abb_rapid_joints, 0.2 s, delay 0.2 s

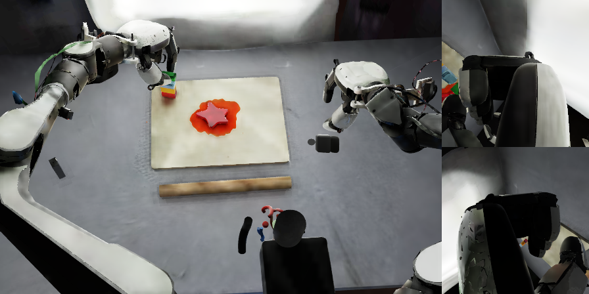R joints -39 -52 48 71 36 -104, 434 -172 90, 9 74 -67, -99 14 1, 45, tips 43 107 70, 44 38 76, 27 74 5, 42 71 -8, 54 69 -23. L joints 30 -72 102 73 -27 -31, 542 163 94, -19 -34 -92, 94 -34 -7, 12, tips 4 -85 78, 2 -45 79, 20 -69 19, 39 -66 14, 58 -65 9. Camera -102 93 1013, 45 -3 -89, -7 -100 0
T_ROB_R: MoveAbsJ [-39.2,-52.0,48.5,70.8,36.0,-104.0], vmax, fine, tool0;
T_ROB_R: g_MoveTo 44.7;
T_ROB_R: Set_thumb [42.6,107.2,70.3];
T_ROB_R: Set_index [43.9,37.8,76.3];
T_ROB_R: Set_middle [26.9,73.9,4.9];
T_ROB_R: Set_ring [41.9,71.2,-8.3];
T_ROB_R: Set_little [54.3,69.2,-23.3];
T_ROB_L: MoveAbsJ [30.4,-72.1,101.9,72.6,-27.0,-31.4], vmax, fine, tool0;
T_ROB_L: g_MoveTo 11.9;
T_ROB_L: Set_thumb [4.4,-85.1,77.8];
T_ROB_L: Set_index [2.4,-44.5,78.6];
T_ROB_L: Set_middle [19.8,-68.9,18.8];
T_ROB_L: Set_ring [38.9,-66.5,14.4];
T_ROB_L: Set_little [57.9,-64.6,8.6];

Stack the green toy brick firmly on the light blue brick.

T_ROB_R: g_MoveTo 48.6;
T_ROB_R: Set_thumb [42.6,107.0,70.3];
T_ROB_R: Set_index [43.9,38.2,76.2];
T_ROB_L: MoveAbsJ [31.5,-73.3,104.3,71.1,-28.3,-29.5], vmax, fine, tool0;
T_ROB_L: g_MoveTo 0.0;
T_ROB_L: Set_thumb [4.4,-85.4,77.9];
